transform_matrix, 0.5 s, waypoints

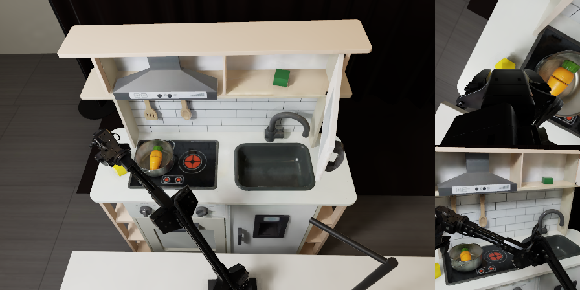R 349 330 89, 30 13 -94, 43 -90 1, 49. Camera -199 8 831, 62 2 -79, -1 -100 -4
matrix: 0.851 0.429 0.304 0.349 0.407 -0.903 0.135 0.330 0.333 0.009 -0.943 0.089; gripper: 0.049

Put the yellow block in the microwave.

matrix: 0.831 0.468 0.300 0.360 0.445 -0.884 0.146 0.344 0.333 0.012 -0.943 0.029; gripper: 0.050
